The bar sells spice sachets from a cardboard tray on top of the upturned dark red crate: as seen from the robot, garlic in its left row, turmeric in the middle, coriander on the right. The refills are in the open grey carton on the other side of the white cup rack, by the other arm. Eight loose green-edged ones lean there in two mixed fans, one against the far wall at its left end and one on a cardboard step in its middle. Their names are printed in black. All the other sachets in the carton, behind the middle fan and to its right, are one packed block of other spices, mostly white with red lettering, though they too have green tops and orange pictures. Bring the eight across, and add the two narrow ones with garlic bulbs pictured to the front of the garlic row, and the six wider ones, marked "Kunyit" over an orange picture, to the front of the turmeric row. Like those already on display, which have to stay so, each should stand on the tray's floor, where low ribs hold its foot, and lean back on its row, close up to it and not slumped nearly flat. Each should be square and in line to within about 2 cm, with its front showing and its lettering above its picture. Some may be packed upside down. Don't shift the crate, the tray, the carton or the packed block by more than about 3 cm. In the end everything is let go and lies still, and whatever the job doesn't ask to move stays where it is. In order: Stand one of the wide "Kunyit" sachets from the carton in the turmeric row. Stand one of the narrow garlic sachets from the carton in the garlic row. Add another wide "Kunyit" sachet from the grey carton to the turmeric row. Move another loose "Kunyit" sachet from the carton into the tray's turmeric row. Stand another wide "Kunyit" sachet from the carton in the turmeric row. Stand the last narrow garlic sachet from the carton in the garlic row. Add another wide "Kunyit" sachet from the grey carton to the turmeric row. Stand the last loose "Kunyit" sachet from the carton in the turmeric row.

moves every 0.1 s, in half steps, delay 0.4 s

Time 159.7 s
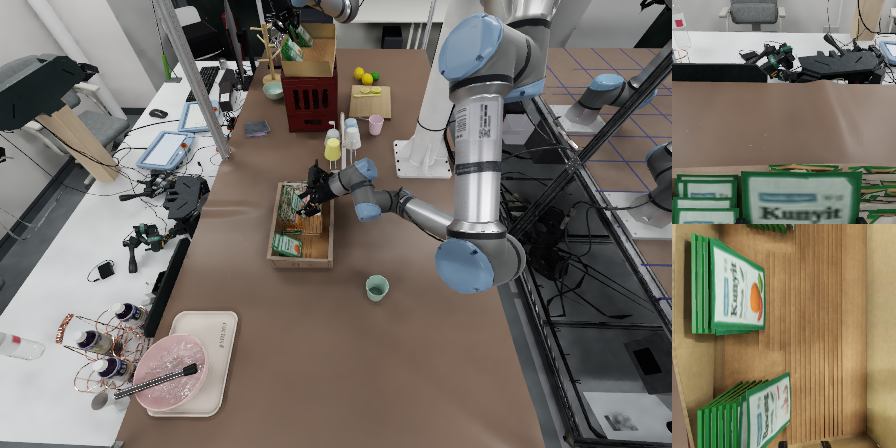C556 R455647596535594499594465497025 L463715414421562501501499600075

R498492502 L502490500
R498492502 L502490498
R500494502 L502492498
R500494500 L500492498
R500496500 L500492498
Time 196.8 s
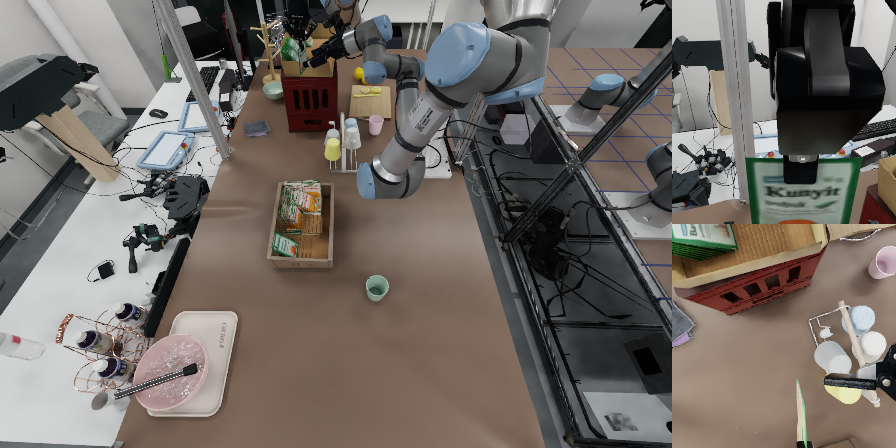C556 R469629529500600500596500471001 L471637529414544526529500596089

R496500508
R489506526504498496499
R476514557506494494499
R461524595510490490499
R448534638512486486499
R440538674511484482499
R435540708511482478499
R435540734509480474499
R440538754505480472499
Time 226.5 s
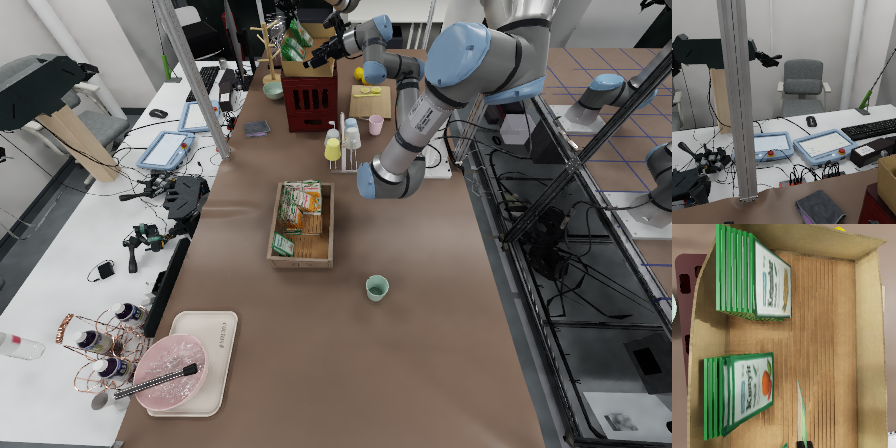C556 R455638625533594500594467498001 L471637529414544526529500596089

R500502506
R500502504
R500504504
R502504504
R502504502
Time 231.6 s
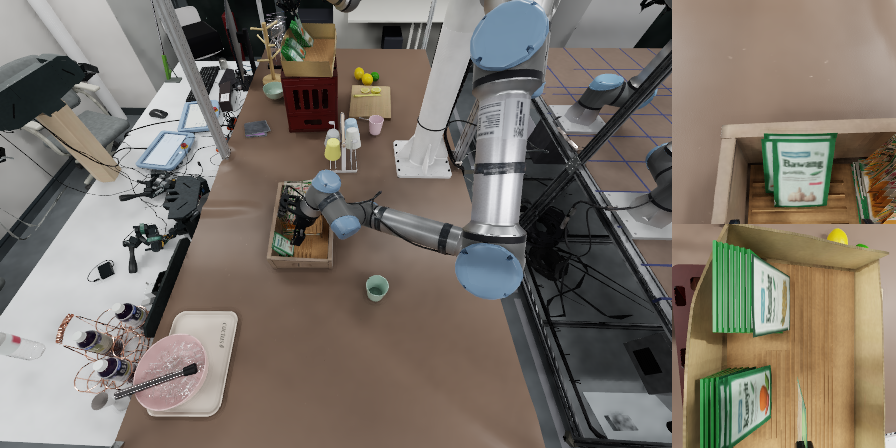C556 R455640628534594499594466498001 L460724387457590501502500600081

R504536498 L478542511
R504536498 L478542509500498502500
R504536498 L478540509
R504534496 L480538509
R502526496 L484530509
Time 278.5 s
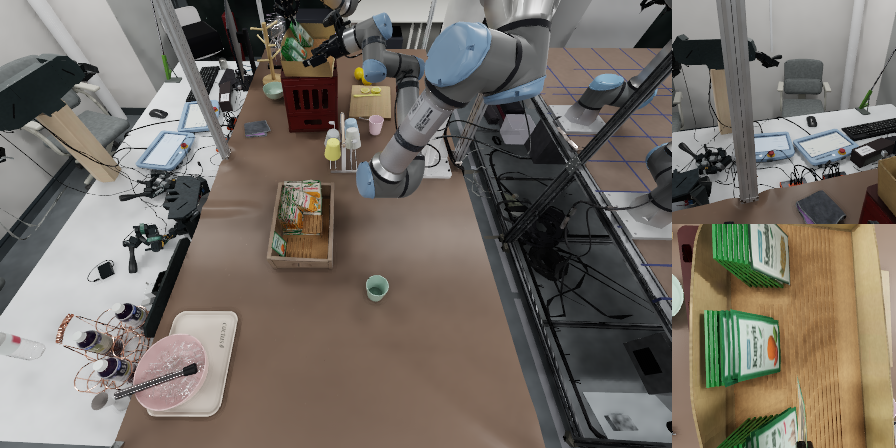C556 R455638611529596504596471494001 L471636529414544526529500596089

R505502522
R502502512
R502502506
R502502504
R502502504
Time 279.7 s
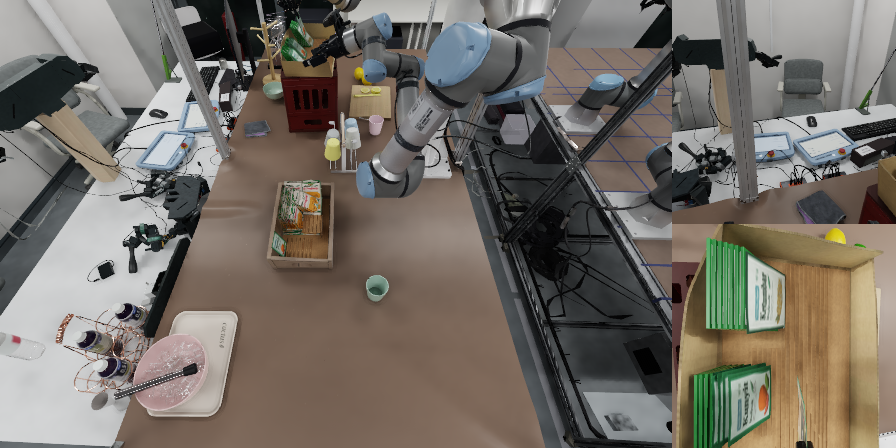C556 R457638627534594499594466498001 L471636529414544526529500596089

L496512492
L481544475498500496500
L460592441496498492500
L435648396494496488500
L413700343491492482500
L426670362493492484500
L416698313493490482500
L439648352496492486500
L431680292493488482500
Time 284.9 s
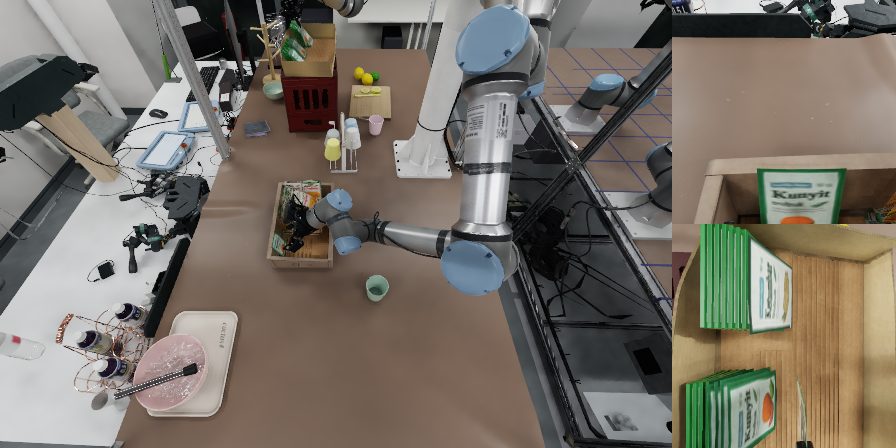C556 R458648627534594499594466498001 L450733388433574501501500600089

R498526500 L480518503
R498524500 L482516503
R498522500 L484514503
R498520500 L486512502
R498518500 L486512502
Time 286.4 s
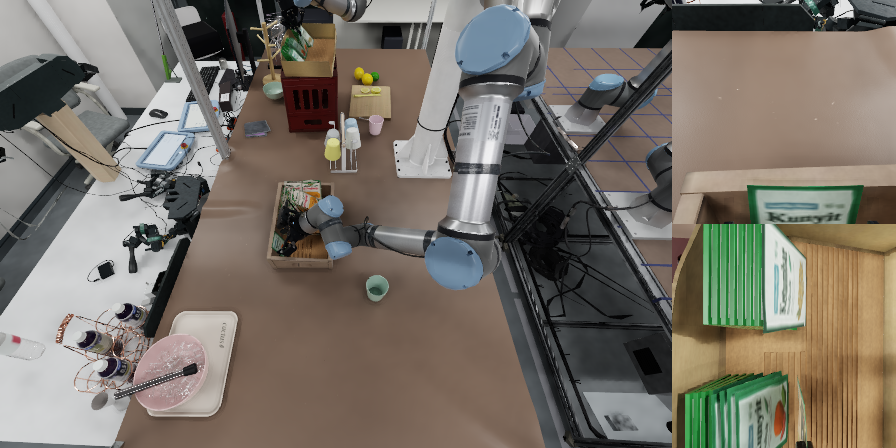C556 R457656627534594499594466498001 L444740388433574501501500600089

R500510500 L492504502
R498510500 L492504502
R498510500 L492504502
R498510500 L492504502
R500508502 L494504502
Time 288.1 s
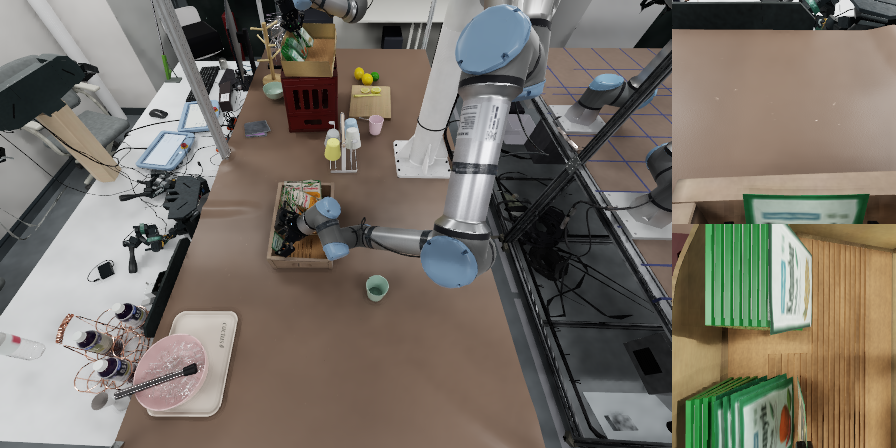C556 R457659627534594499594466498001 L442742388433574501501500600089

R496488500 L508494500500500500474
R492476500 L514488500500500500474
R488466500 L520482501
R484458501 L522480499
R488464500 L518472499
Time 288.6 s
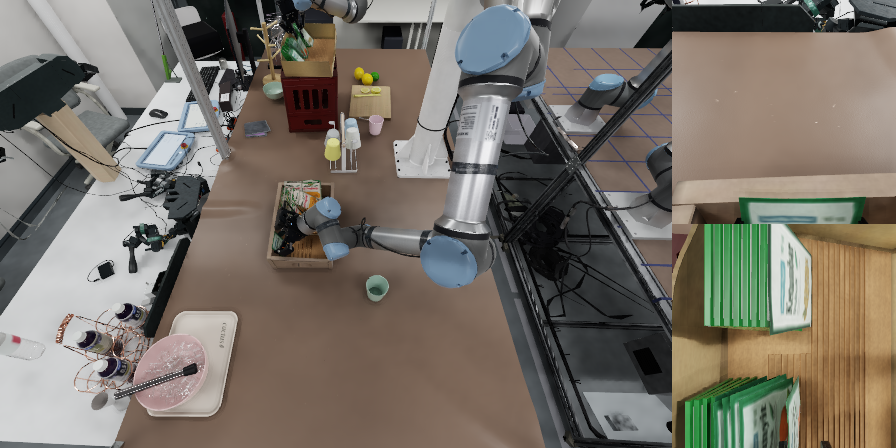C556 R457659627534594499594466498025 L442742388432574501501500600075

R490470500 L514466500
R494476500 L510460500
R496480500 L506454500
R498480500 L504452500
R498482500 L504450500
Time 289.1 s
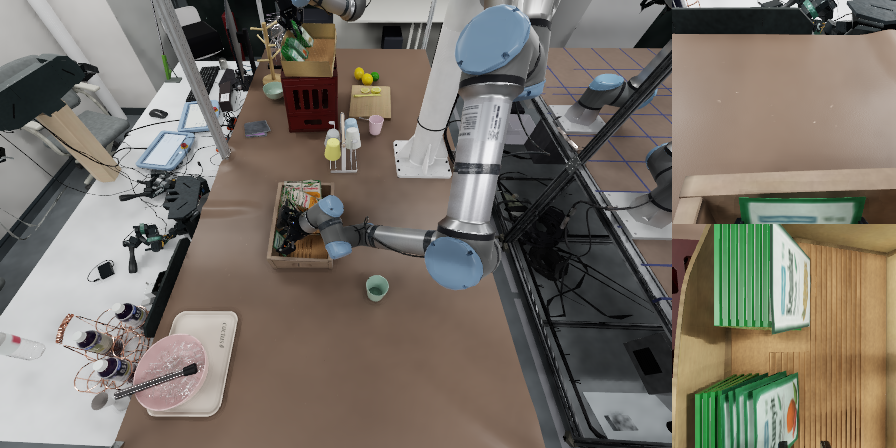C556 R455655627534594499594466498025 L444739388432574501502500600075

R498482500 L504450498
R498484500 L504460498
R498486502 L504460498
R498486502 L502460498
R498484502 L502456500
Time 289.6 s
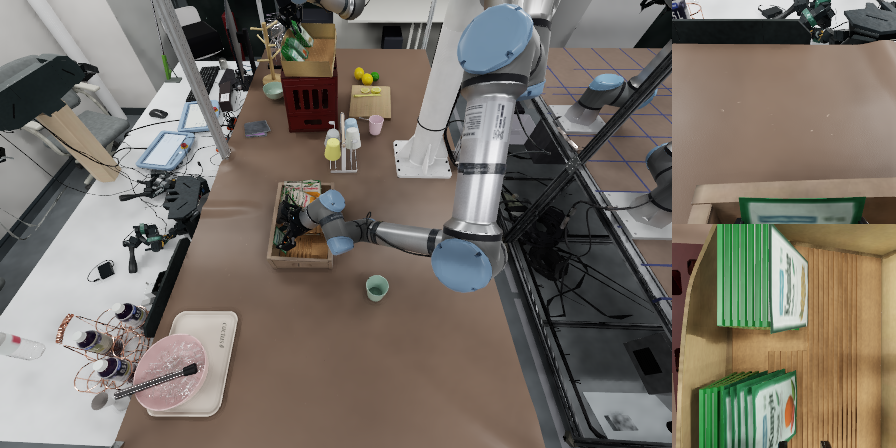C556 R455653627534594499594466498025 L445733388432574501502500600075

R498484500 L502454500
R500482500 L504452500
R500482500 L504452500
R500484500 L504454498
R498486502 L504460498
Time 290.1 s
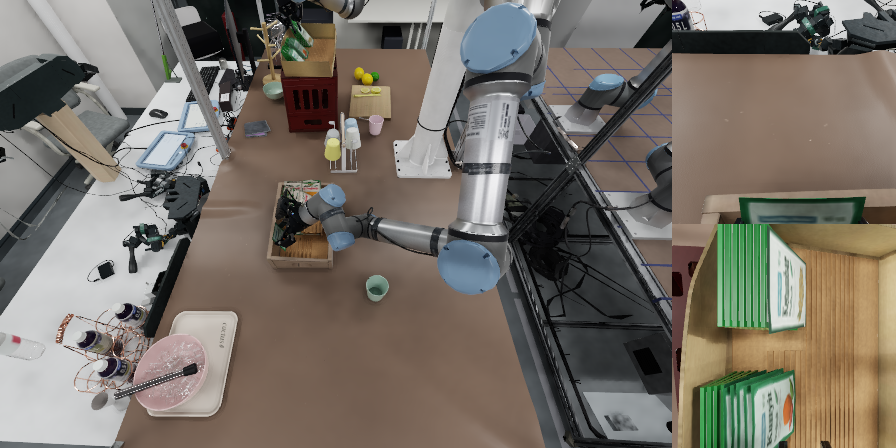C556 R455651627534594499594466498025 L445725388432574501502500600075

R498486502 L504462498
R498486502 L504466498
R498486500 L502468500
R498488500 L502470500
R498488500 L502472500
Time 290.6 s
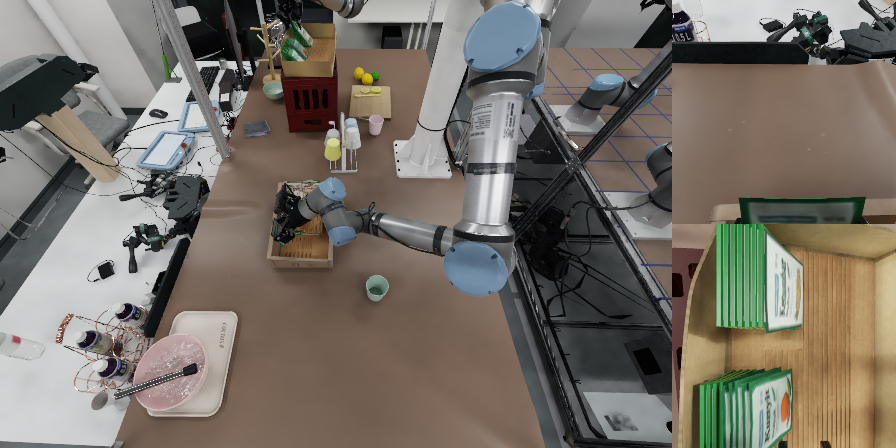C556 R455650627534594499594466498025 L445719388432574501502500600075

R498488500 L502474500
R500490502 L502476498
R500490502 L502478498
R500490502 L502480498
R500490500 L502482500
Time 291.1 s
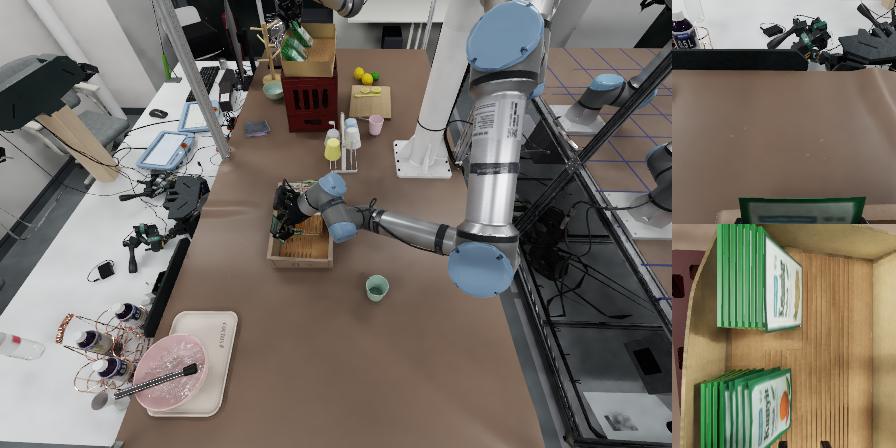C556 R455649627534594499594466498025 L446714388432574501502500600075

R498490500 L502484500
R498492500 L502486500
R498492500 L502488500
R498492500 L502490498
R500492500 L502490498
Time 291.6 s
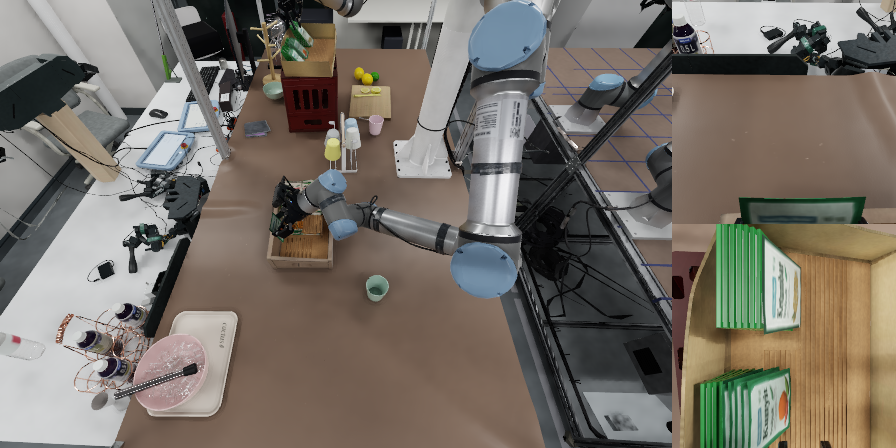C556 R455648627534594499594466498025 L446711388432574501502500600075

R500492500 L502492498
R500492502 L502492500
R498492502 L502492500
R498492502 L502492500
R498492500 L502492500
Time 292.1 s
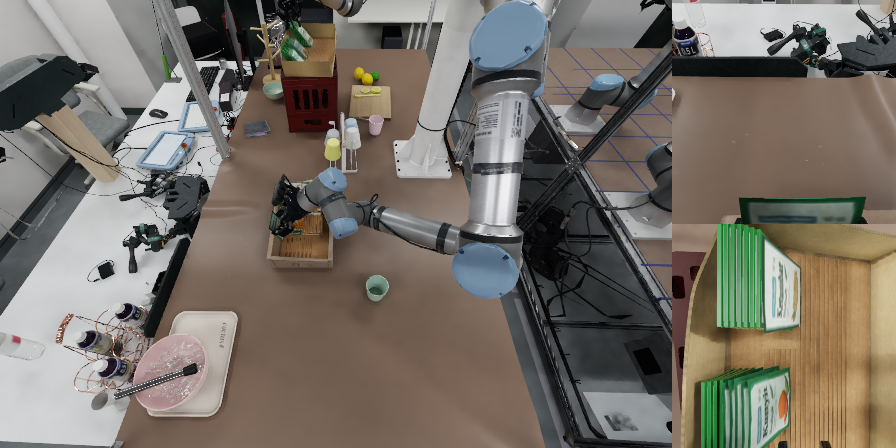C556 R455647627534594499594466498025 L446709388432574501502500600075

R498494500 L502490500
R500494500 L502490498
R500494500 L502490498
R500494500 L502492498
R500494500 L502494500
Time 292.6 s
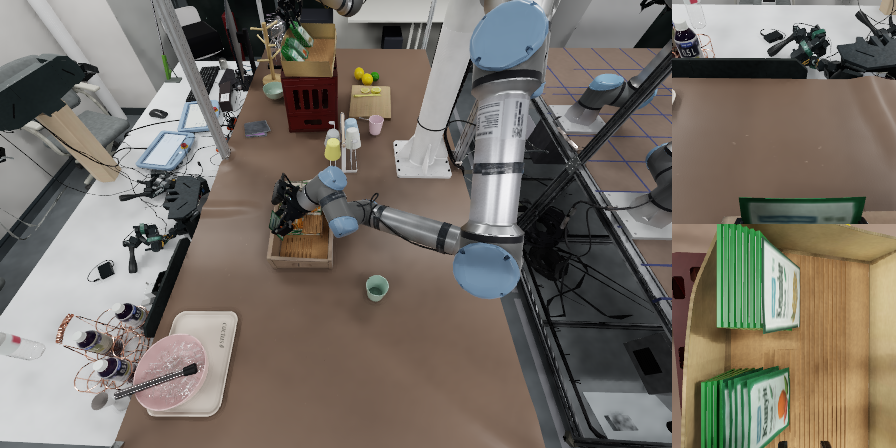C556 R455647627534594499594466498025 L446708388432574501502500600075

R498494500 L502496500
R498494500
R498496500
R500496502
hold
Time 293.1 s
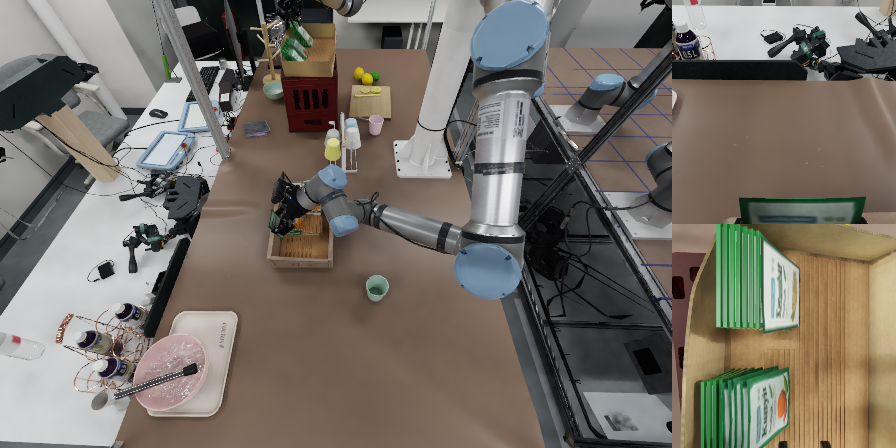C556 R455647627534594499594466498025 L446707388432574501502500600075

hold
L495498516500502500490
L480488565500506504490
L462474637498510508490
L449454728496516514490
L456458703496514514490
L461438769497518518490
L475450707498514514490
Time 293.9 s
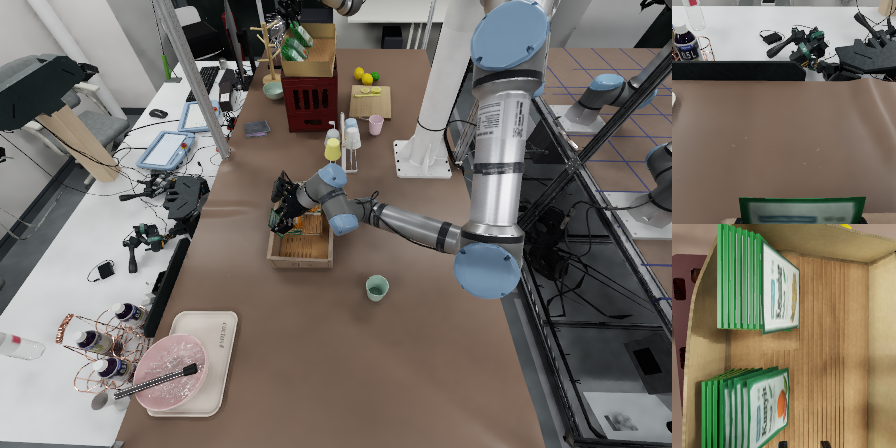C556 R455646627534594499594466498025 L445706391432573501502500600075

L485424777499518518490
L495438716500514514490
L511404790501516520490
L515422726501512516490
L539386789503516520490
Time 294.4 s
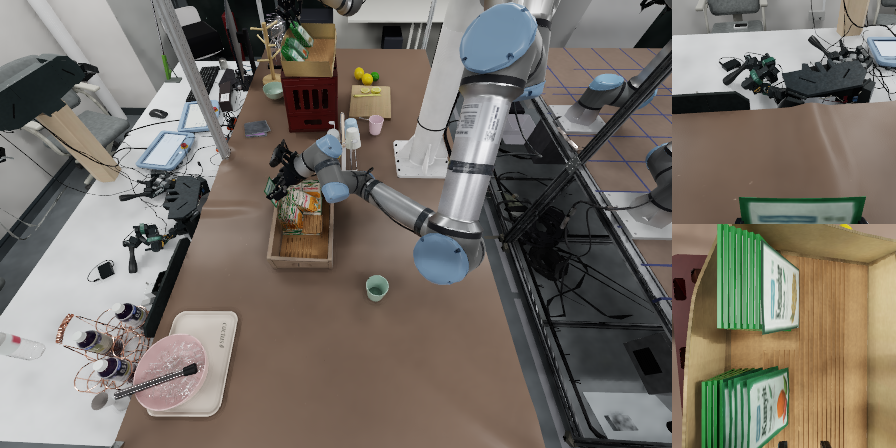C556 R455646627534594499594466498025 L439699423427568505510503599075

L537408723503512516490
L565370774505516520490
L557396710505512516490
L584358749507514518490
L568388688506510514490
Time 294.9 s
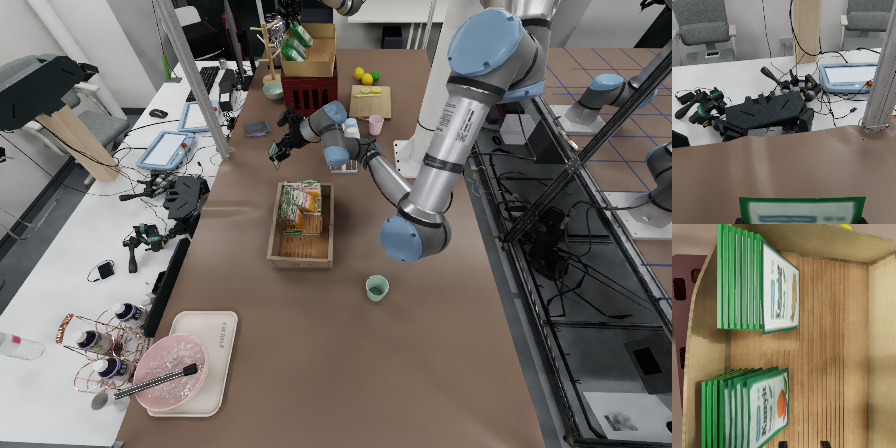C556 R455646627534594499594466498024 L440685465421561512518504598075

L593356713509512516490
L573388658506508512490
L592362671508510514490
L601350665509508516490
L601350653508508514490
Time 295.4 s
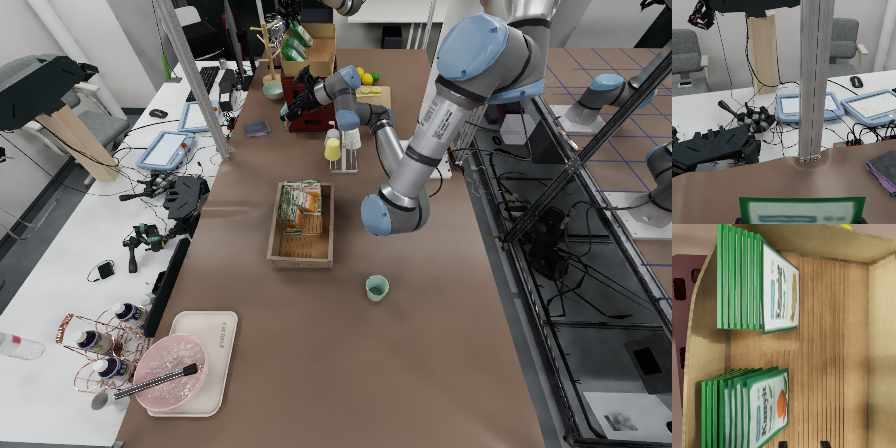C556 R455646627534594499594466498024 L450667499418553519524503597075

L586372621508506512490
L561410580506504508490
L538446547504502504490
L521470525
L510486514
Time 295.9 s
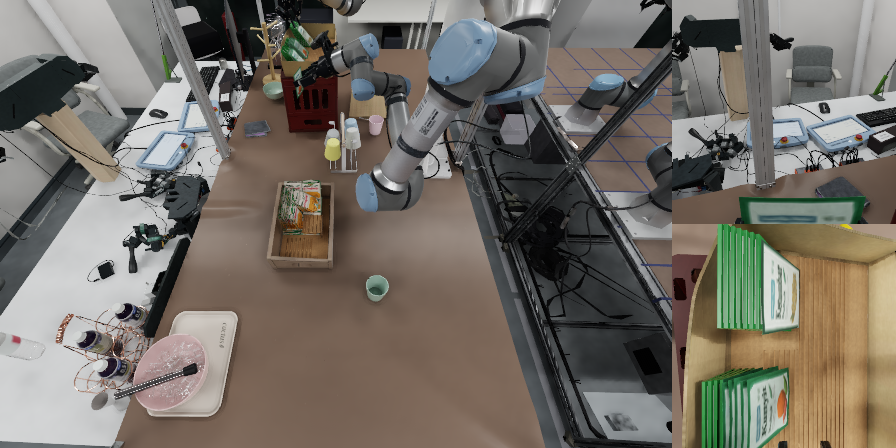C556 R455646627534594499594466498024 L464646523415546524528501596075

L506492508
L504496504
L502498504
L502498504
hold
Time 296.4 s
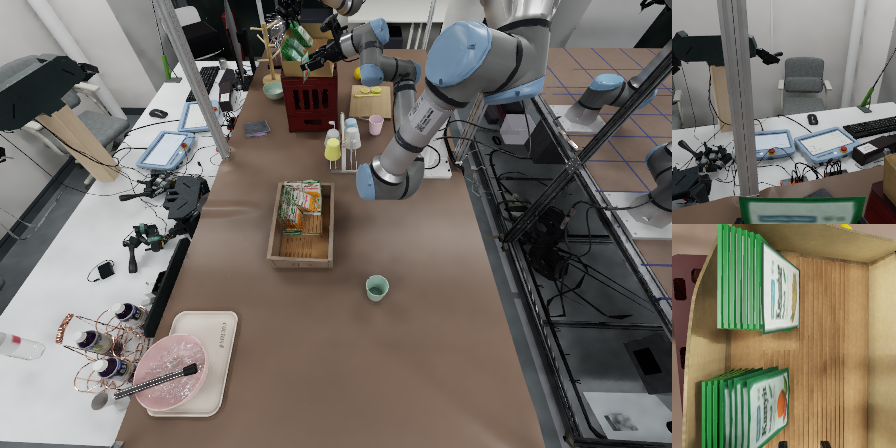C556 R455646627534594499594466498024 L468640529414545526529500596075

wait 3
R498500492
R497500474504500502500
R494496444508502504500
R491492406512504508500
R490488368514506512500
R493484332517508515500
R498480298517510519500
R507474272515512524500
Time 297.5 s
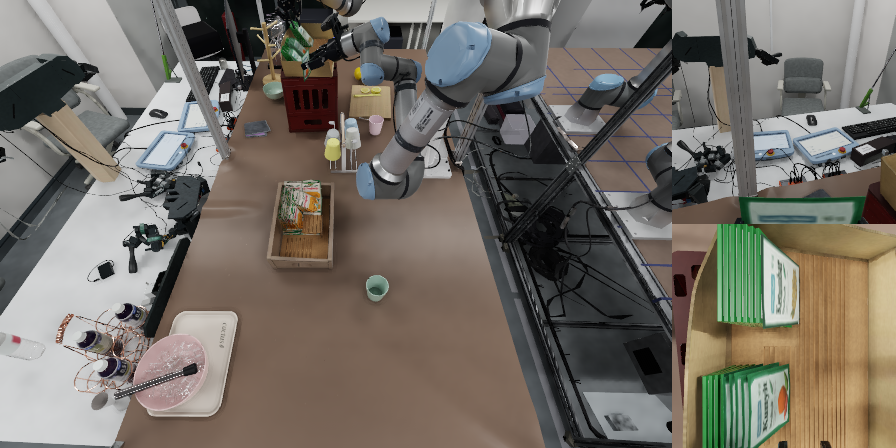C556 R454646625534594500594466497024 L469639529414544526529500596075

R516468249513514528500
R518474303509512522500
R525468295505512524500
R537464289501514526500
R549456270499516528500
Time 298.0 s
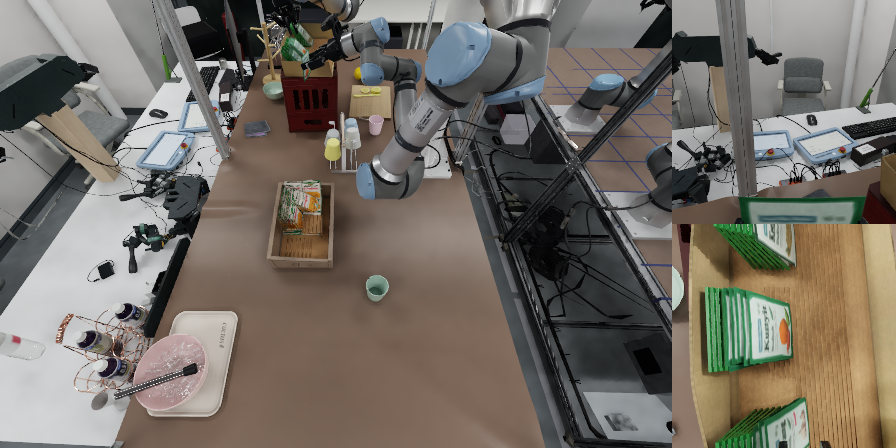C556 R453644600526596507596475490024 L469640529414544526529500596075

R560448260495518528500
R566444264491520526500
R571444282489520524500
R568446310487518520500
R561452344489516516500
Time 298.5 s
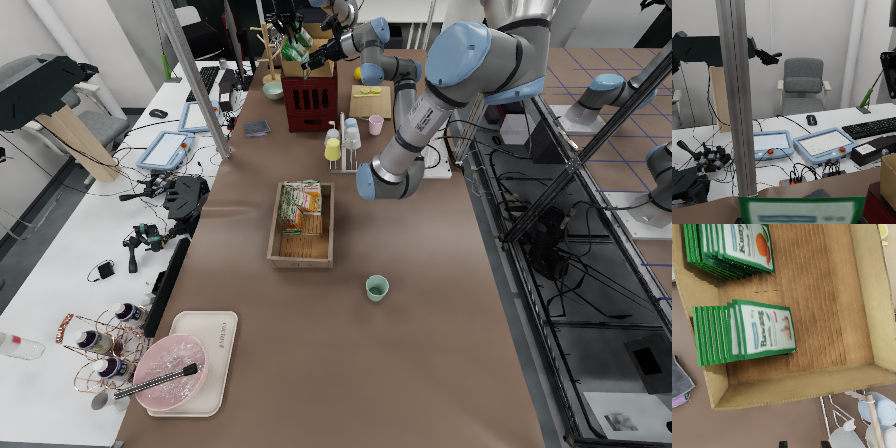C556 R457639567514599508598488482024 L469639529414544526529500596075

R546462386490510512500
R532474427494506508500
R519484457496504504500
R513490476
R506494488
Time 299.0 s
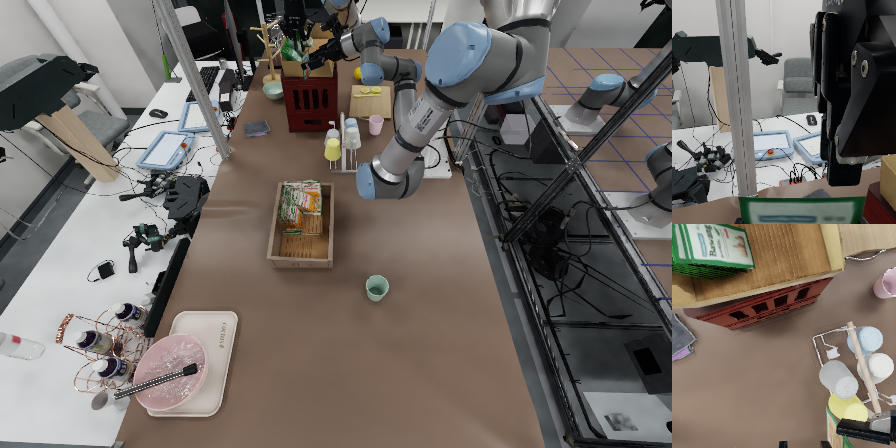C556 R467632536503600502596498473024 L469639529414544526529500596075

R504494492
R502496496
R502496496
R502498496
R502498498
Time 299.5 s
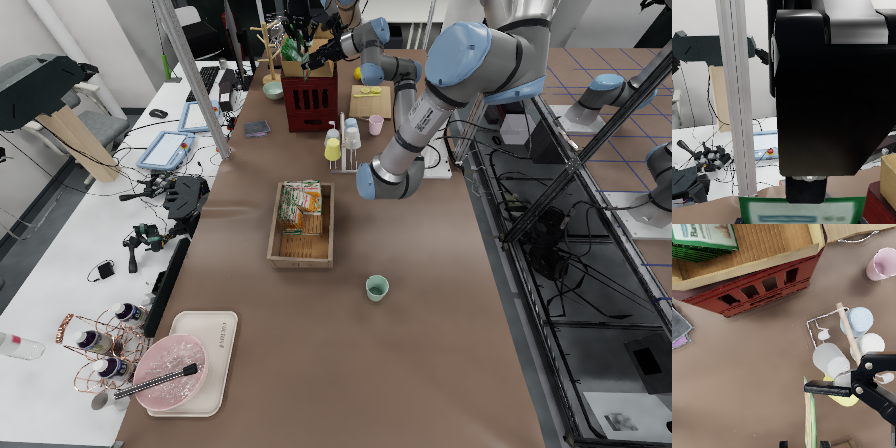C556 R470630530501600501595500470024 L469640529414545526529500596075

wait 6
R500510498
R500520498
R500528498
R498536502
R498538502
R498534502
R498526502
R498518502
R498512504500500500475
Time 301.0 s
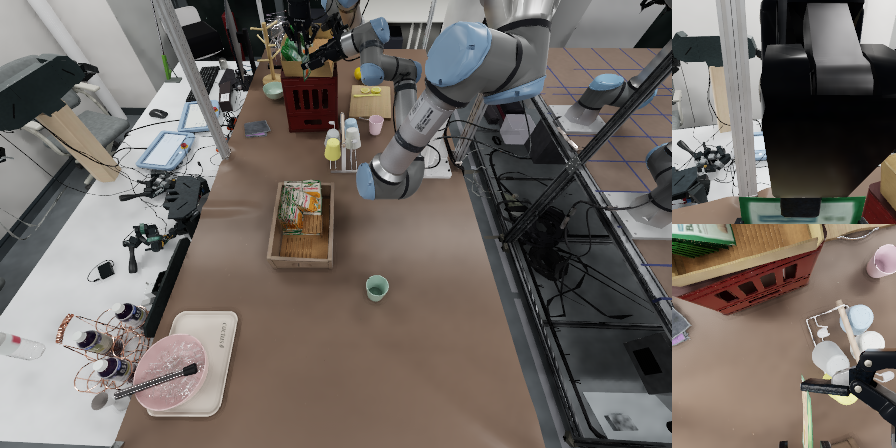C556 R470632529500600500596500471024 L469640529414544526529500596075

R498508504500500500475
R498506504500500500475
R498504502
R498502502500500500488
R492502508
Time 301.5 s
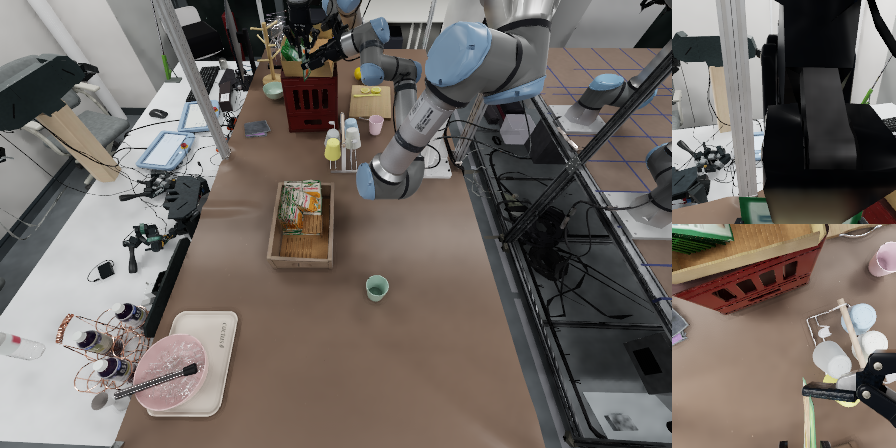C556 R470635529500600500596500471024 L469640529414544526529500596075

R496500508 L502500502500502500514
R494500508 L502500502500502500514
R494500506 L502500502500502500514
R494500506 L502500502500502500514
R492488506 L504494500500500500512
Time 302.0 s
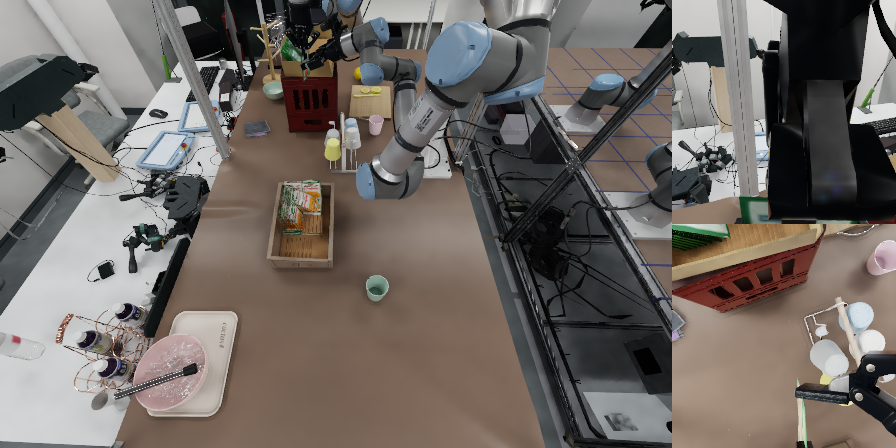C556 R471636528501600499596499471001 L468640529414544526529500596075

R492476504 L506488498
R490464504 L508480498
R490454504 L510474498
R488450504 L512472498
R490460504 L510478498
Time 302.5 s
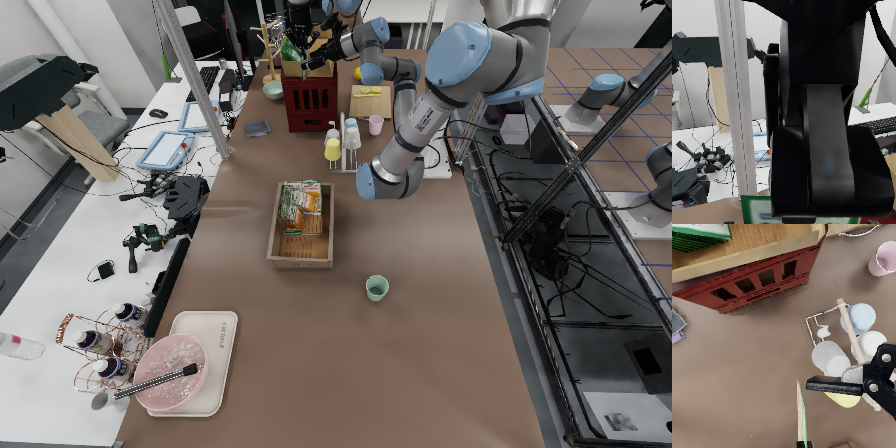C556 R471636529500600500596500471001 L469639529414544526529500596089

R494472502 L508486498
R496482500 L504492500
R498488500 L504496500
R498492500
R498494500
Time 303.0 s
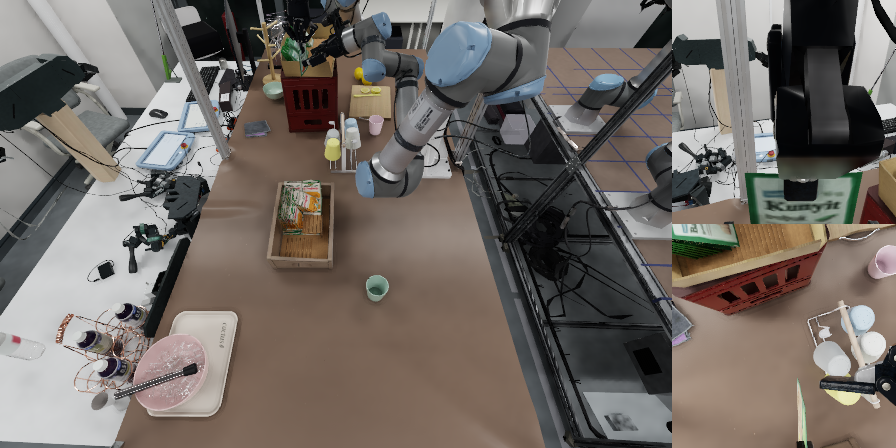C556 R469630529500600500596500471001 L470636529414545526529501596089

R498496500
R498496500
hold
hold
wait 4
R498502508
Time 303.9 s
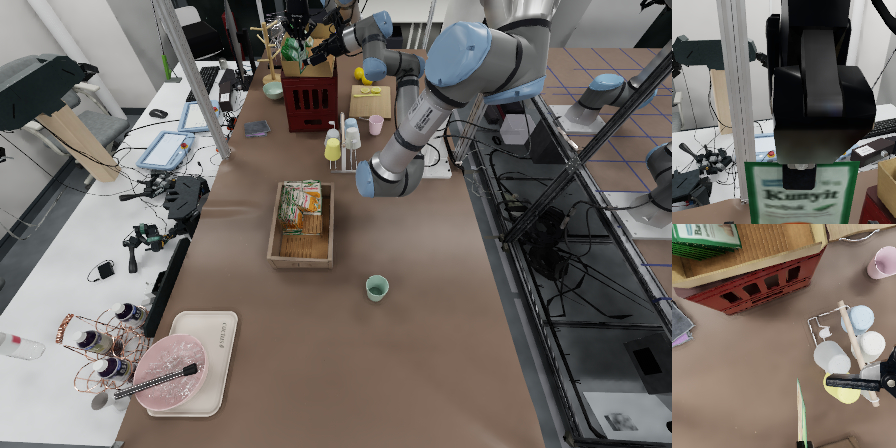C556 R469628529500600500596500471001 L471635529414544526529500596089

R491506528504498498498
R478514561506494496498
R465522599510490492498
R454528640512486486498
R446532678513484482498
R445534710511482478498
R446532738509480474498
R452528756505480472498
R466520701503484478498
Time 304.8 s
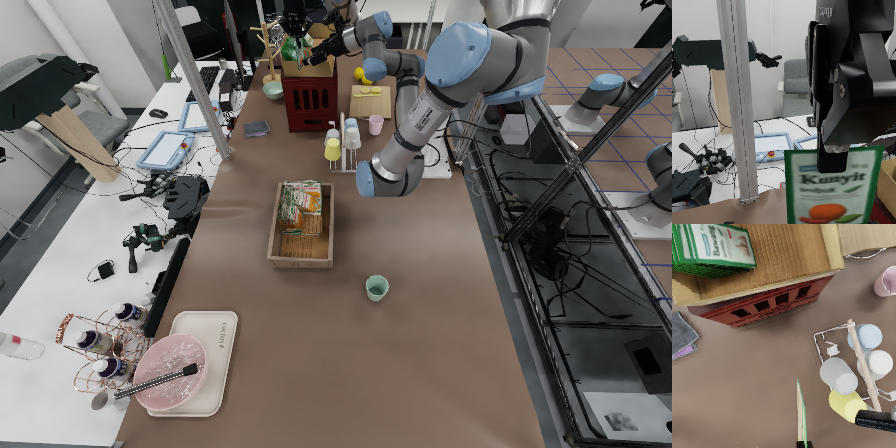C556 R465630540503600503597498474001 L471635529414544526529500596089

R475516705499486476498
R483512709495486476498
R491510724491486474498
R499506732487486474498
R507504724485486474498
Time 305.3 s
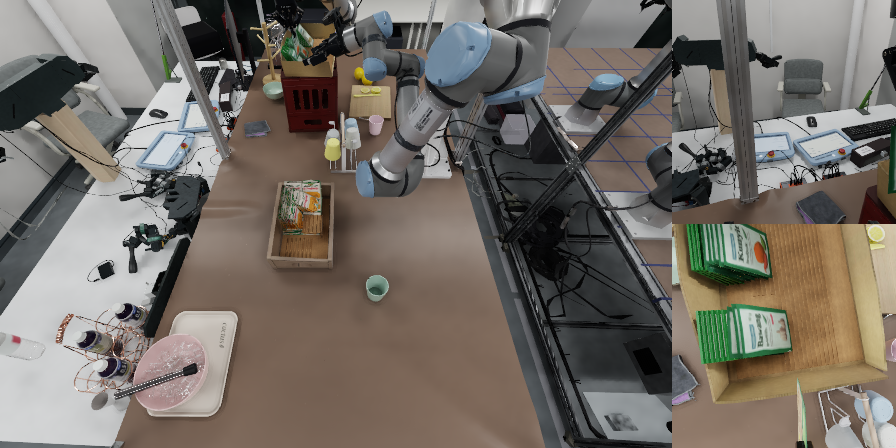C556 R457634573515598509598486484001 L471635529414544526529500596089

R515500704483488479498
R518500678483490481498
R519498643484494487498
R515500606488496490498
R510500568492498494498
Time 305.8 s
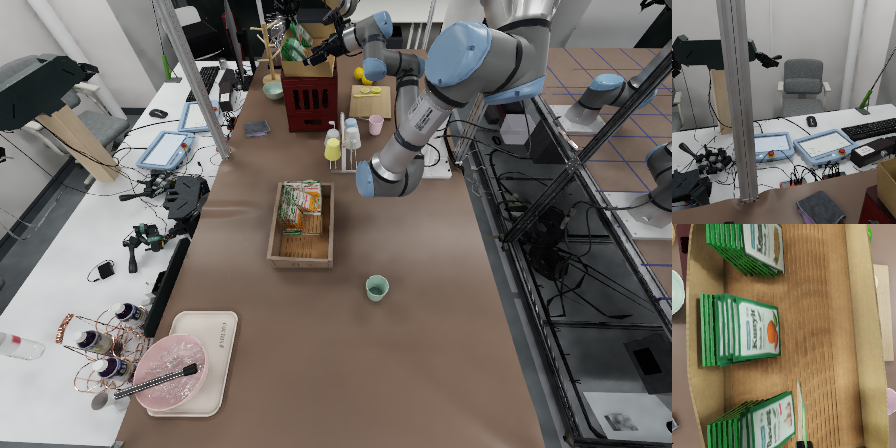C556 R456635605527596506596473492001 L471635529414544526529500596089

R507502540494498496498
R505502522
R502502512
R502502506
R500504504
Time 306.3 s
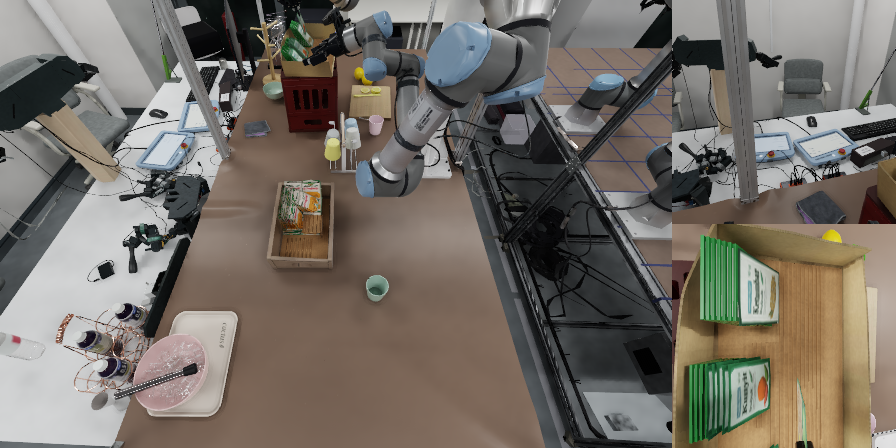C556 R458635626534594500594466498001 L471635529414544526529500596089

R500504504
R500504504
R500504504
hold
hold
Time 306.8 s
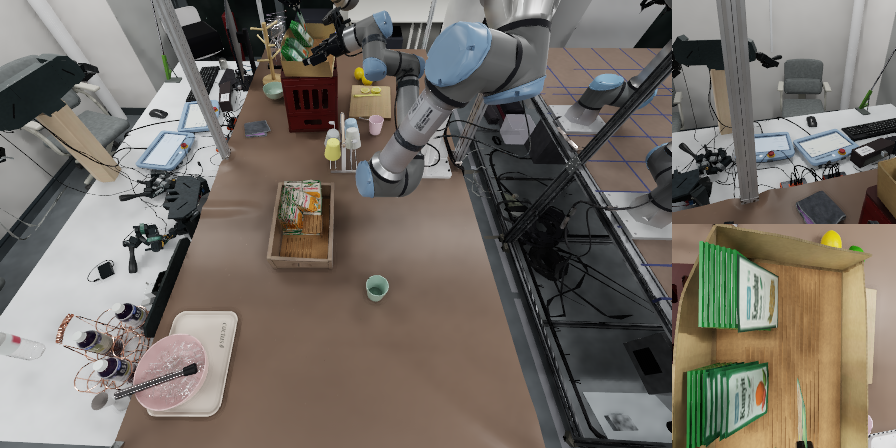C556 R459635627534594499594466499001 L471635529414544526529500596089

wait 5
R502510498
R502522498
R504534498
R506544496
R506548496
R504538496
R504540498
R504540498
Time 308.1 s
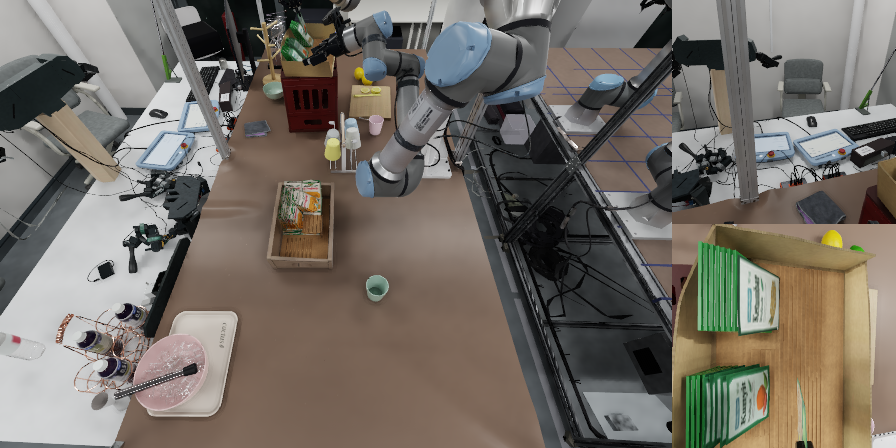C556 R459637628534594499594466499001 L471635529414544526529500596089

R506544498
R506546496
R506544496
R506540496
R502536496
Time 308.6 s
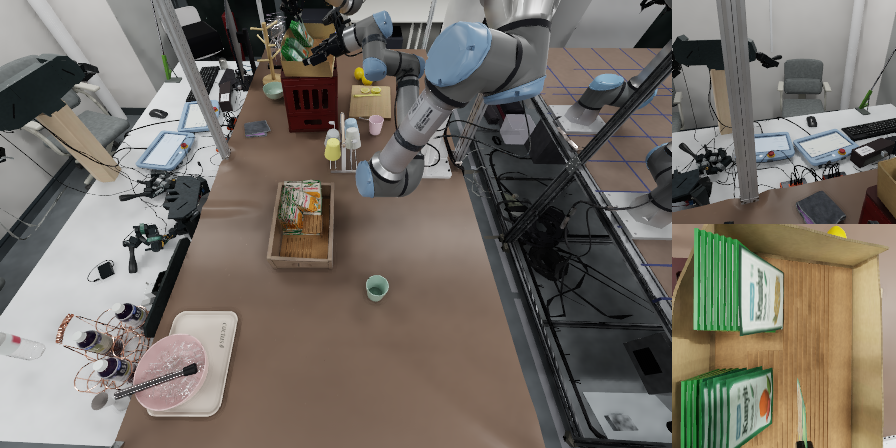C556 R459644628534594499594466499001 L471635529414544526529500596089

R500534498
R500532498
R498530498
R498526498
R498524496
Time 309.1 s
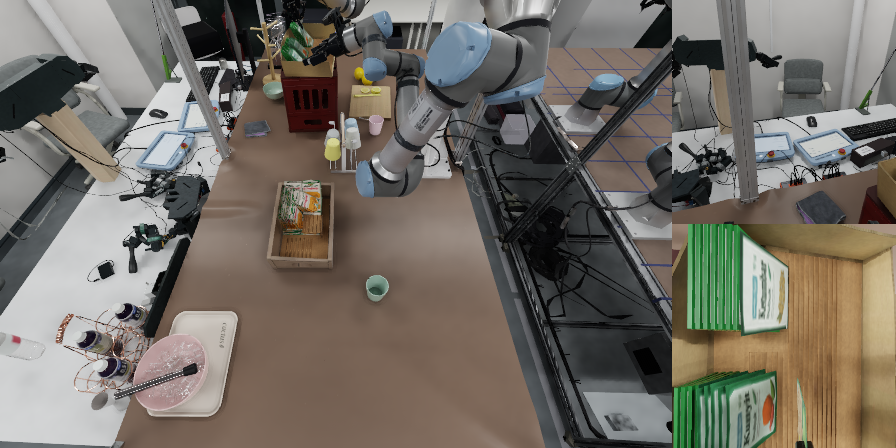C556 R460650627534594499594466499001 L471635529414544526529500596089

R500522496
R500520496
R500520498
R500518498
R500516498
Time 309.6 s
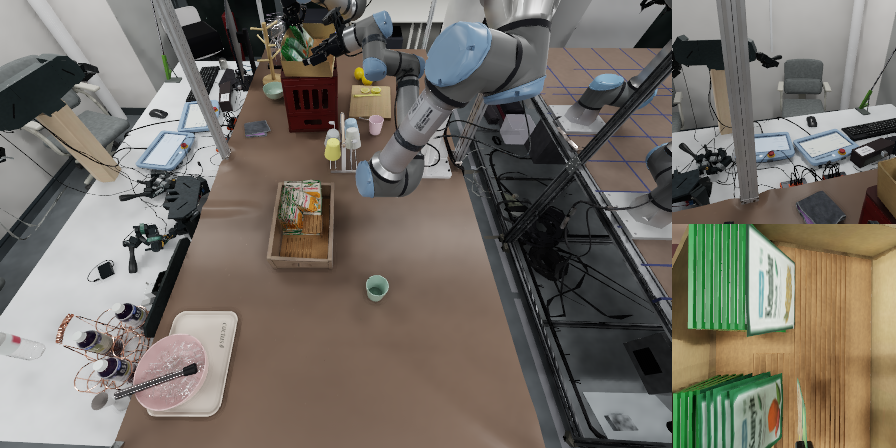C556 R459653628534594499594466499001 L471635529414544526529500596089

R500514498
R500514498
R500512498
R500512498
R500510498
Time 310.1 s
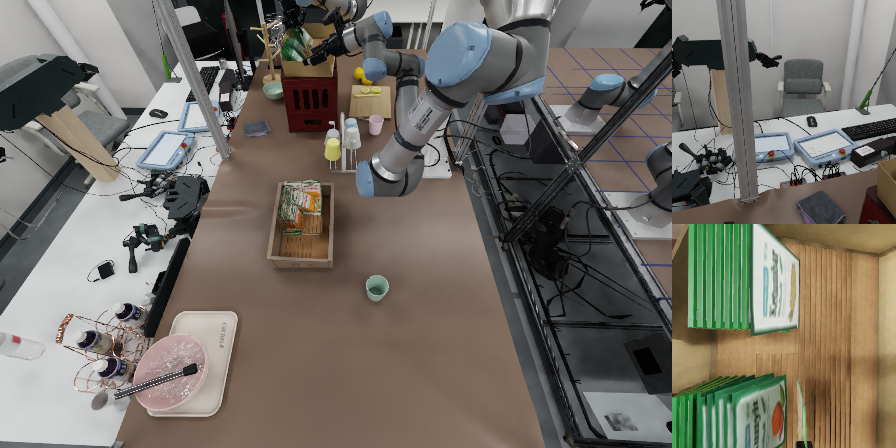C556 R459656628534594499594466499001 L471635529414544526529500596089

R500510496
R500510496
R500510496
R500510498
R500510498
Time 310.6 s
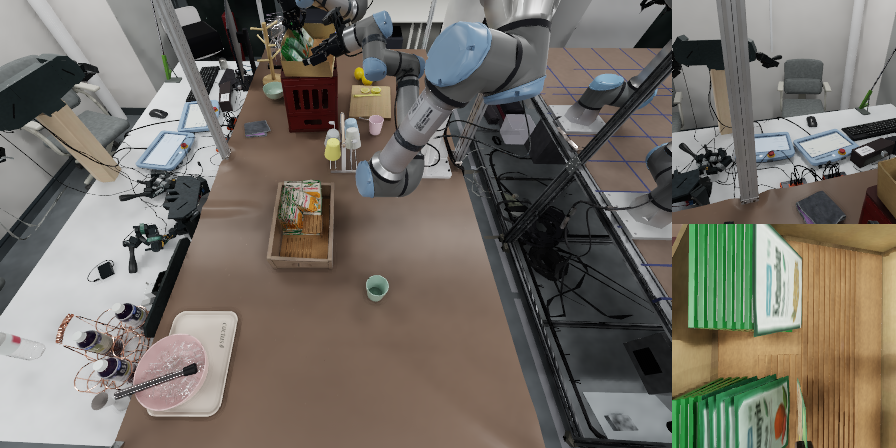C556 R459657628534594499594466499001 L471635529414544526529500596089

R500510498
R500510498
R500508498
R500506498
R500506498
